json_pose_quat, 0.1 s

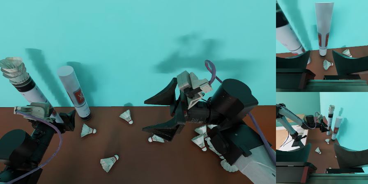R 355 -49 362, 13 99 0, 99 -13 -1, 87. L 454 267 220, 99 -10 -1, -10 -99 0, 86. Camera 150 0 703, 64 -5 -77, -3 -100 4
{"right": {"position": [0.355, -0.049, 0.362], "rotation": [0.471, -0.534, -0.463, -0.527], "gripper": 0.087}, "left": {"position": [0.454, 0.267, 0.220], "rotation": [0.034, 0.711, -0.038, 0.702], "gripper": 0.086}}

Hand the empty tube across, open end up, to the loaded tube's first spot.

{"right": {"position": [0.355, -0.048, 0.362], "rotation": [0.471, -0.534, -0.464, -0.527]}, "left": {"position": [0.464, 0.257, 0.226], "rotation": [0.040, 0.709, -0.044, 0.702], "gripper": 0.087}}
